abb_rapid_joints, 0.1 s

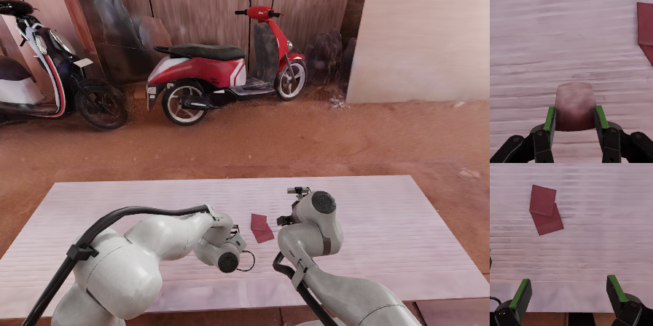R joints 4 -44 1 -160 0 137 4, 395 -270 321, 35 2 -94, 6 -100 0, 91. L joints -30 10 -7 -144 91 156 -119, 415 11 92, 56 5 -82, -1 -100 -7, 50. Camera -81 -31 1159, 70 -5 -71, -4 -100 2
T_ROB_R: MoveAbsJ [4.4,-44.1,0.6,-160.4,0.3,136.9,3.7], vmax, fine, tool0;
T_ROB_R: g_MoveTo 90.6;
T_ROB_L: MoveAbsJ [-30.5,9.7,-7.2,-143.6,91.0,156.3,-118.9], vmax, fine, tool0;
T_ROB_L: g_MoveTo 50.3;

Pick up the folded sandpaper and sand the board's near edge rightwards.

T_ROB_R: MoveAbsJ [4.9,-41.8,1.1,-159.1,1.3,137.4,5.0], vmax, fine, tool0;
T_ROB_L: MoveAbsJ [-30.0,19.0,-5.8,-135.8,106.7,156.1,-134.4], vmax, fine, tool0;
T_ROB_L: g_MoveTo 10.1;
